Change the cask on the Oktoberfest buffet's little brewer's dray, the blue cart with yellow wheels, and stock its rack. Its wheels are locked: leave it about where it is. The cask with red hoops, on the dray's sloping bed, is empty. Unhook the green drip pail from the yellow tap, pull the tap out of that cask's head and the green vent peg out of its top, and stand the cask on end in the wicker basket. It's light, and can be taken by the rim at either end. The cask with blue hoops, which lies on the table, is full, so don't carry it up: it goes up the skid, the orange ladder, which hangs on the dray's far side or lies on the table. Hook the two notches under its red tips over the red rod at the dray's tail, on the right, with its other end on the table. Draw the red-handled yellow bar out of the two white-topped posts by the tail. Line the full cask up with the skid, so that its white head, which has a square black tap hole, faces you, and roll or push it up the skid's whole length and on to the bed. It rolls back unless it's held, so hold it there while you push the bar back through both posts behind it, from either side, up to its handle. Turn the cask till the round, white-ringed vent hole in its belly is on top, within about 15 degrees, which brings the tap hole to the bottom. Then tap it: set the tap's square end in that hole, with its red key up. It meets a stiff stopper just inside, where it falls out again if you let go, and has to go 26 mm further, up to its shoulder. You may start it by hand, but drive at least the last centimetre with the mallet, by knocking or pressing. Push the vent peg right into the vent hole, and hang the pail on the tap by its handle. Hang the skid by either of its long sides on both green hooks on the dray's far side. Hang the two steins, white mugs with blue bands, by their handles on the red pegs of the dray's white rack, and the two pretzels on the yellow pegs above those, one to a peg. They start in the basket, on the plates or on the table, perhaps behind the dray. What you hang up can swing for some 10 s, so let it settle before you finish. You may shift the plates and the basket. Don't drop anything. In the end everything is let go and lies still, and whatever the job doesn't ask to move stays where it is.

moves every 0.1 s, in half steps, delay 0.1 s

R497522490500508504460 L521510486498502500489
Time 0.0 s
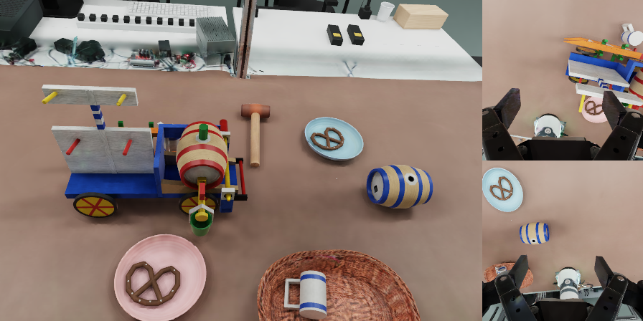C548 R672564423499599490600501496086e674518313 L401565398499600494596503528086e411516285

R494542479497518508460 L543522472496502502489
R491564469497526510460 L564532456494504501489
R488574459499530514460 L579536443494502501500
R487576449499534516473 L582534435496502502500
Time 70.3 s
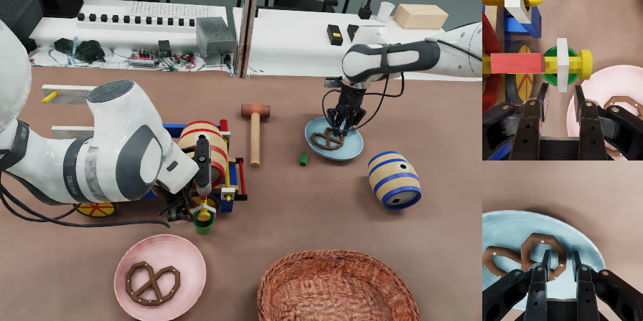C548 R607684450502597476597503522029e647569364 L488660349529596503510501401028e422516282

R503494490
R503494492
R503494494
R502494496
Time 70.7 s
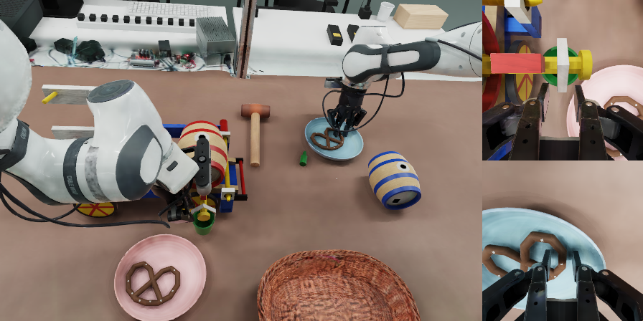C548 R607684450502597476597503522029e647568364 L488660349529596504510501401028e422516282

R502494496
R502494496
R502494496
R502494496
R502494496
R502494498
R500496500
hold
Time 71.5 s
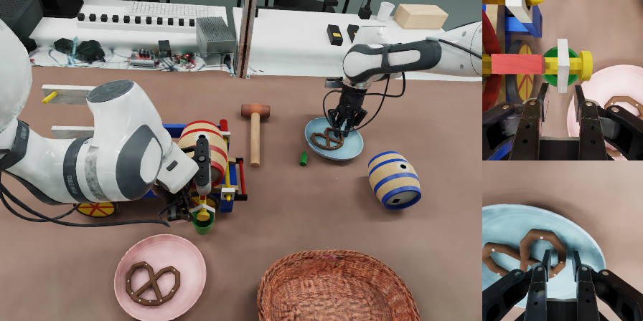C548 R607684449502597475597503522029e647567364 L488660349529596504510501401028e422516282

R500498500500500500471 L500500498500498500472
R500500500500500500471 L500500498500498500472
R500500500500500500472 L500500498500498500473
R500498502500500500488 L500500498500498500489
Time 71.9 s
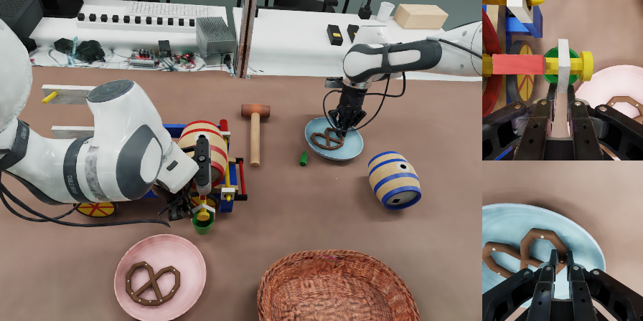C548 R608684449502597475597503522011e647567364 L488660349529596504510501401010e422516282

R500498502500500500489 L500500498500498500490
R500498502500500500489 L500500498500498500490
R500498502500500500489 L500500496500498500490
hold
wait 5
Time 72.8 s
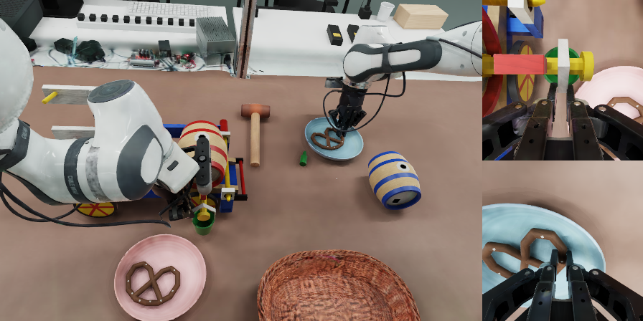C548 R607684449502597475597503522011e647567364 L489660349529596504511501401010e422516282

L498500496
L498500496
L496500496
L496500498
L498500498
L498500498
L498500498
L498500498
L498500498
L498500498
L498500498
L498500498
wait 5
R500478500 L498488498
R500452500 L496480496
R488426503504502502490 L497472494
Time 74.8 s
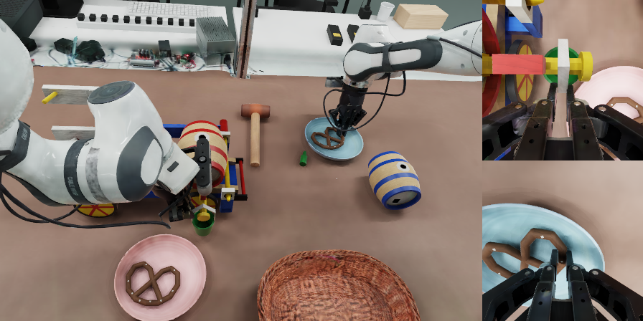C548 R607682449502597475597503522011e647566363 L489660349529596504512501401010e422516282

R478408502508504503490 L495464493
R476418500508504503490 L493466493
R460428496510508505490 L493468485
R448440495511510507490 L492474477
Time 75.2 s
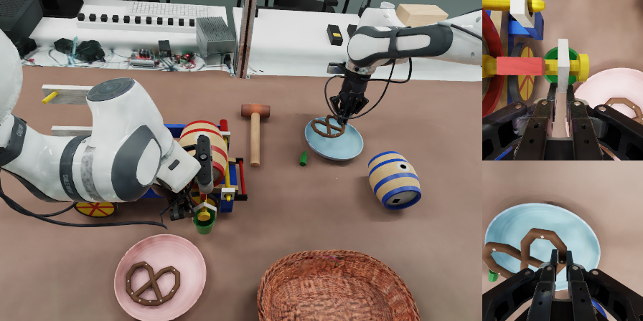C548 R603669452500598479598505520011e647562361 L489657348529596505513501401010e420516280

R436446498515512509490 L495478469
R452464498513510507490 L494482475
R448464499515510507490 L494484473
R444460501517512510490 L495486471
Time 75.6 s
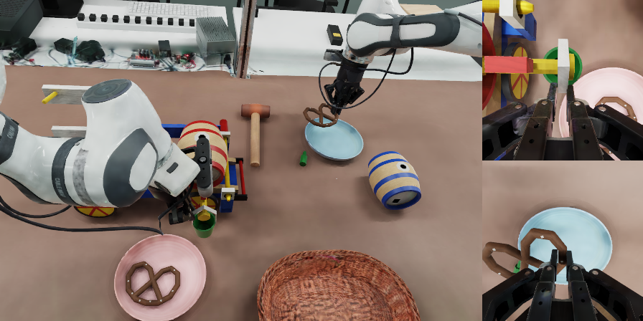C548 R595661453495599485598507516011e645558358 L489656345529595505513501401010e417515277

R433452504519514512490 L497488466
R448462499515510509490 L497486472
R444458497515510509490 L495484469
R440456499517512512490 L491482469
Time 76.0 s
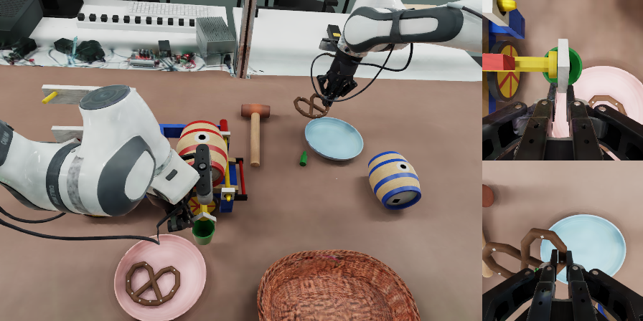C548 R584654456490599495599511511011e644554355 L489657340529596503512500401010e415515275

R430452500519514514490 L489482465
R446462495515510509490 L491482471
R445460491515510511490 L476474474500504500490
R441458491517512512490 L462464477500506500490
